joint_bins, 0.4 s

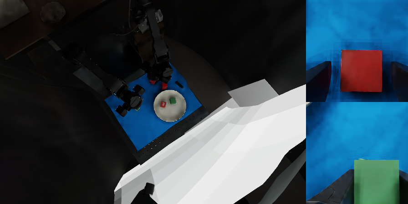R joints 16 124 107 -48 0 0, 496 -104 82, 39 11 -91, 28 -96 0, 25. L joints -15 118 83 -38 22 49, 417 75 31, 18 -43 -88, -92 -38 0, 45. Camera 681 -114 1046, -15 10 -98, 58 82 0

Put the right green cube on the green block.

128 128 128 128 128 129 41 127 131 128 131 129 129 133
